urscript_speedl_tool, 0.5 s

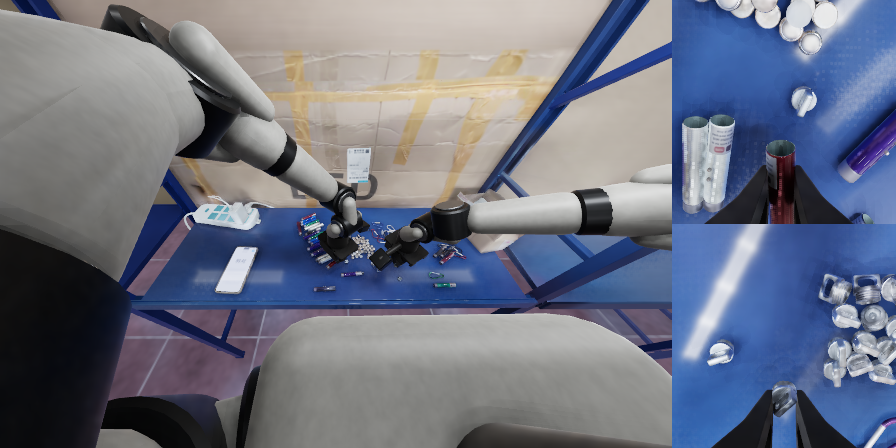R 185 494 301, 0 100 0, -52 0 86, 11. L 3 493 315, -1 100 1, 65 1 -76, 11. Base. Camera 532, 0 73 68, 100 0 0

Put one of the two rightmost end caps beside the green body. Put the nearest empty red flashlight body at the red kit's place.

speedl(in_tool([-0.006, 0.002, -0.028, -0.01, -0.01, 0.00]), a=5) # right
rq_move(245) # right
speedl(in_tool([0.001, -0.004, -0.028, 0.01, 0.00, 0.00]), a=5) # left
rq_move(243) # left
set_base([0.000, 0.000, 0.000])
